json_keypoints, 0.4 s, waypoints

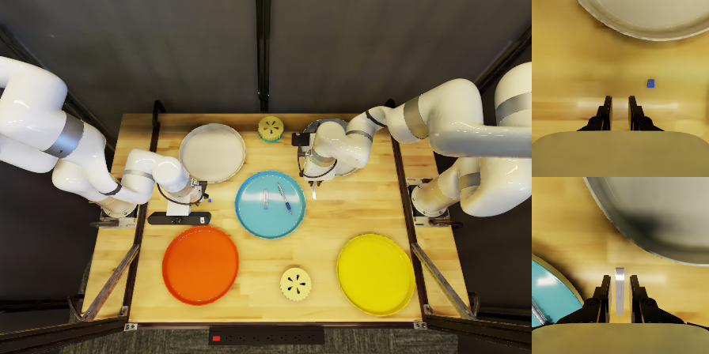R 67 -141 39, -9 -1 -100, 3 -100 0, 19. L -9 281 53, 3 1 -100, 0 -100 -1, 20. Camera -306 39 1015, 37 -1 -93, 0 -100 0
{"right": {"points": [78.3, -140.0, 158.5, 66.5, -121.4, 38.9, 67.7, -160.0, 39.0]}, "left": {"points": [-12.6, 280.2, 173.1, -9.6, 261.1, 53.0, -9.4, 300.6, 53.2]}}

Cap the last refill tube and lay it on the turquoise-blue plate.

{"right": {"points": [78.5, -139.6, 137.2, 66.7, -120.8, 17.7, 67.8, -159.4, 17.7]}, "left": {"points": [-12.1, 241.3, 164.6, -9.0, 221.7, 44.6, -8.9, 261.5, 44.7]}}
